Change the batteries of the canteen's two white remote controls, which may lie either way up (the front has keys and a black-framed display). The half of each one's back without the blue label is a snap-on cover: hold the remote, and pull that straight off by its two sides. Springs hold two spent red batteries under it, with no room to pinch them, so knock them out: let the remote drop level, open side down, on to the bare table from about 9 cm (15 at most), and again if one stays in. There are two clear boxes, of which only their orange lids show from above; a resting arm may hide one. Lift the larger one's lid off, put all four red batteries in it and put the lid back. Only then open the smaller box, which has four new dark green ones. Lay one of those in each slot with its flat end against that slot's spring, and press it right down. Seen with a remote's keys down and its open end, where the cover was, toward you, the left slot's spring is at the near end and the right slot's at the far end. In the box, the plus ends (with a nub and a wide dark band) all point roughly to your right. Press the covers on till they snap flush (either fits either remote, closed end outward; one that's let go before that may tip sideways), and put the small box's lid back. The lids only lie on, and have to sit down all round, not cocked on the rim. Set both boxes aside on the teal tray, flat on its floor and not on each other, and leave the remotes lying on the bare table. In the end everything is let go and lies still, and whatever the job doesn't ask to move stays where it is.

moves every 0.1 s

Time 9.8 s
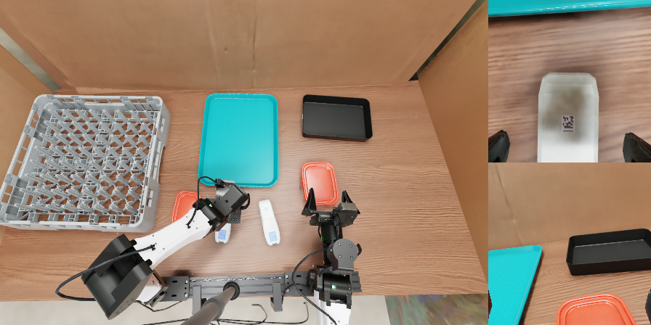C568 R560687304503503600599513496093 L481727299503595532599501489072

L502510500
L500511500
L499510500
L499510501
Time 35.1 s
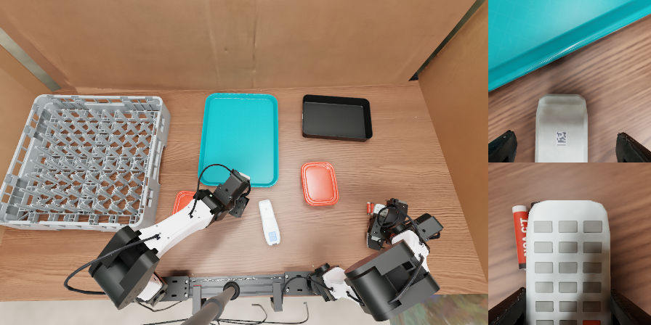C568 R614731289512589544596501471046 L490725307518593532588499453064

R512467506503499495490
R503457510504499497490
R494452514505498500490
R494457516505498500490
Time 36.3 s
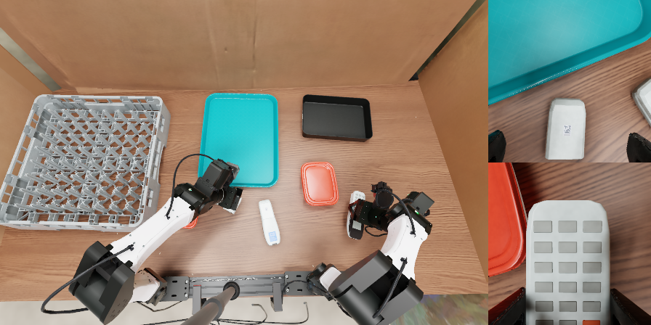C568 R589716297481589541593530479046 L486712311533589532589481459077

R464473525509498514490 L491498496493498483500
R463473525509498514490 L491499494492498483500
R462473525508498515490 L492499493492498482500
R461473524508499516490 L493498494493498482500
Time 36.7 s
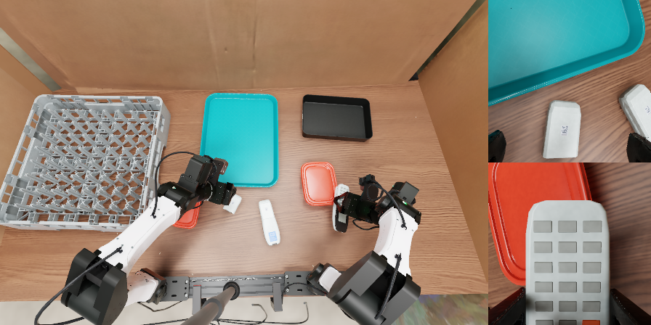C568 R577714301468585541589542482046 L483710312545584530587466464077

R460473524507499517490 L493498493493499482500
R459473523507499518490 L493497493493499482500
R459474522507499518490 L493497493493499482500
R458474522506499519490 L494496493493499481500
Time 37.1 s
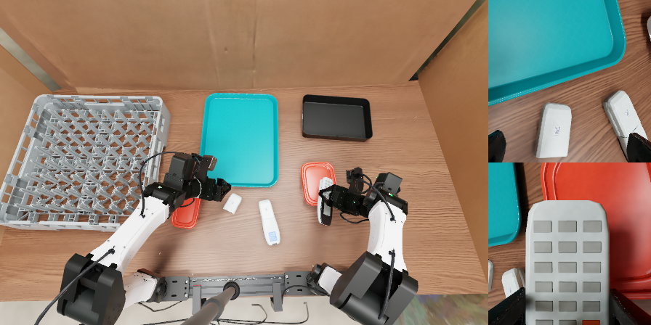C568 R563710307451577541580558486046 L479707314559575530580448471077

R457475522506499519490 L494496493493499481500
R456477520505498520490 L494496493493499481500
R455479517503498521490 L494495493493499480500
R454481514501498522490 L494495493493499480500
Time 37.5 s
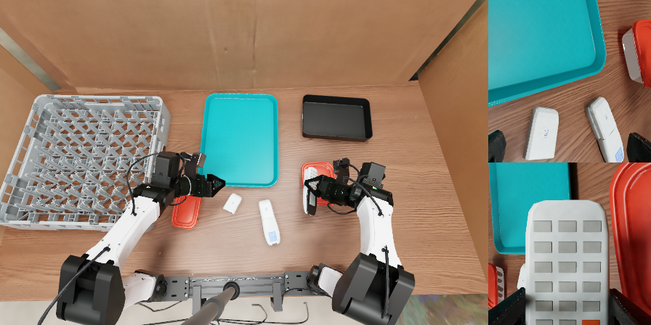C568 R549705314439567543571570493046 L475704315570564530571434476077

R454484512500498523490 L494495492493499480500
R454486510498498524490 L494495492492499480500
R453486509496498524490 L494495491492499480500
R454486507495497524490 L494496492492499480500
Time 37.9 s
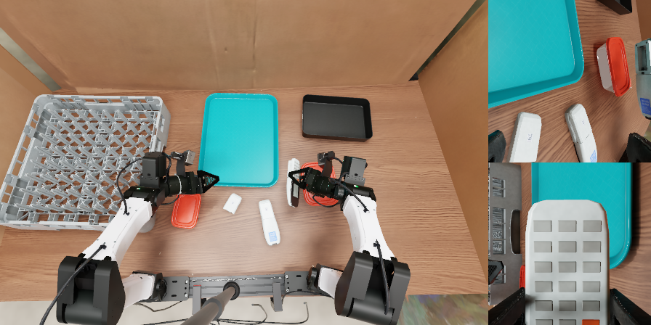C568 R537702319428555543560580498046 L473701317579553532560422480077

R455486507494497524490 L494497491491499480500
R455488506493497524490 L494498492490499480500
R456489504492496523490 L494499492489499480500
R456491503490496523490 L493501491489499480500
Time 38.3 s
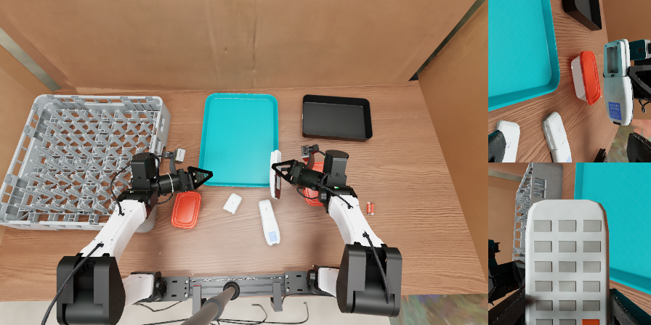C568 R521697325416535541541591506046 L469696318586536535544412483077

R457492503489496522490 L492503491487499480500
R459494503487496521490 L492504490486500480500
R460496503486495520490 L493504491486500480500
R461497505486495519490 L493504490485500479500
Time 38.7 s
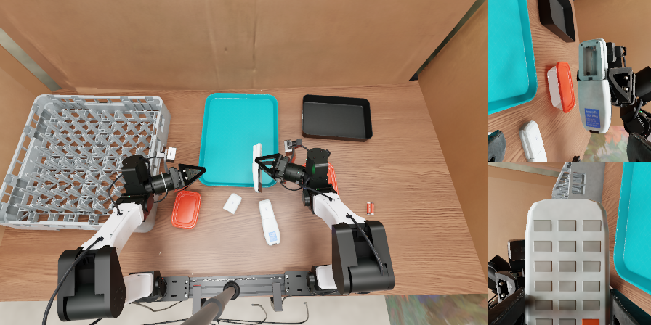C568 R506693329408517536522597509046 L466692320590520538528405483077

R462498505487496517490 L493506490483500480500
R464499505487497514490 L498509488480500481500
R468499508489499512490 L503512488479501484500
R474496511492500509490 L505514489478501486500
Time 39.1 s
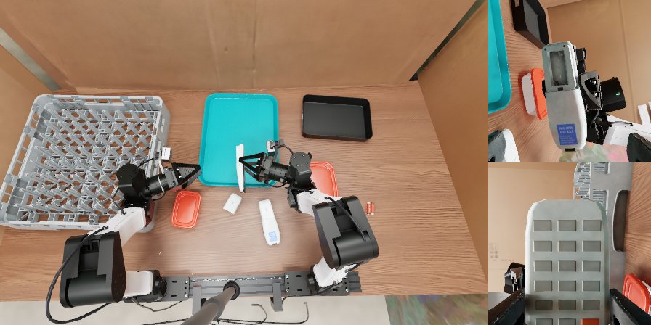C568 R494694328404507529508600503046 L465688320592506539514402484077

R479493514495501508490 L505515491480501489500
R486489514499502506490 L504515491483501492500
R493490512500503504490 L509515491486501494500
R498491510501503502490 L513514492489502495500
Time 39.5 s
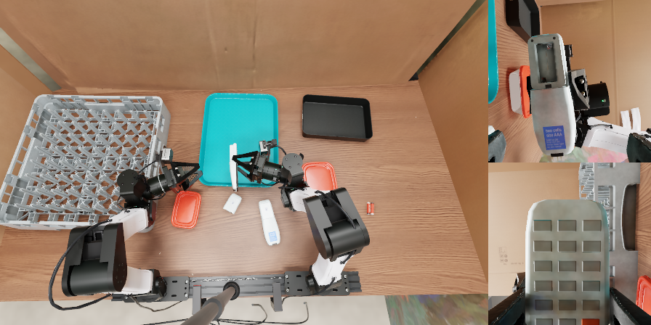C568 R489694329404503528502600496046 L465688320592501539504400493077

R499491510503502501490 L515515493490501496500
R499491509503502501490 L513516494490500497500
R499490508504501501490 L512515496492499498500
R499491508504501501490 L511514497493498498500
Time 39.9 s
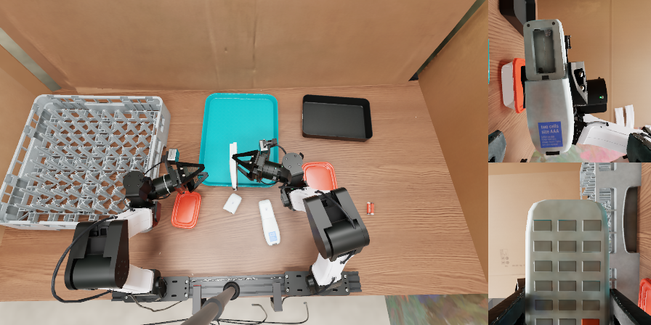C568 R489694330404503529501600496046 L469688319593500536501400496077

R499493506503501500490 L511514497494498498500
R500496504 L508515497493498499500
R500498502 L505516497493498499500
R500498501 L503515497494498500500
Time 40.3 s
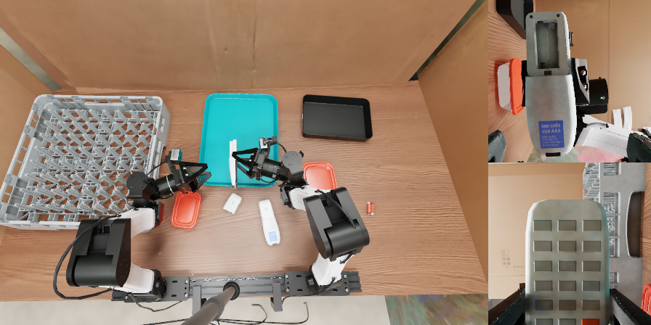C568 R489692331405502530501600497046 L471688320593499537500400497077

L502515496494498500500
L502515496495499500500
L502515495495499500500
R500498500 L502512496496499500500
